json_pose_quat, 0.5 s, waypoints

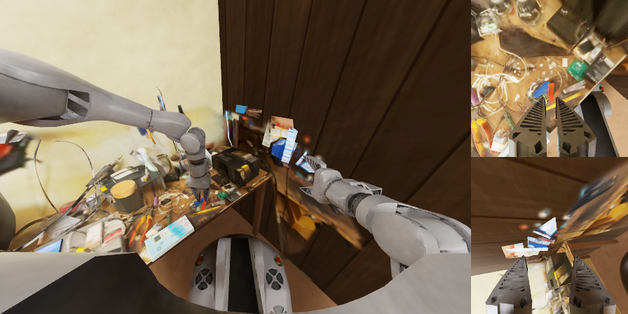R 187 -253 257, 94 0 -35, -35 1 -94, 119. L 231 188 57, 7 5 -100, -10 -99 -5, 26. Base. Camera -236 25 573, 87 0 -50, 0 -100 0
{"right": {"position": [0.187, -0.253, 0.257], "rotation": [0.407, -0.576, 0.584, -0.402], "gripper": 0.119}, "left": {"position": [0.231, 0.188, 0.057], "rotation": [0.025, -0.998, 0.053, -0.034], "gripper": 0.026}, "base": [0.000, 0.000, 0.000]}

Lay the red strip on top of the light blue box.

{"left": {"position": [0.233, 0.188, 0.051], "rotation": [0.025, -0.998, 0.053, -0.033], "gripper": 0.027}, "base": [-0.001, 0.000, 0.001]}
